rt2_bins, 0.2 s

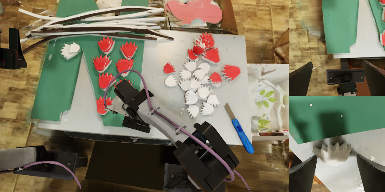R 199 -84 15, 3 4 -100, 98 -17 2, 70. L 272 324 296, 44 0 -90, 0 -100 0, 87. Camera 51 -84 840, 28 3 -96, 11 -99 0

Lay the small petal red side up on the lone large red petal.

0 128 128 128 129 128 128 51 128 128 128 128 128 128 0
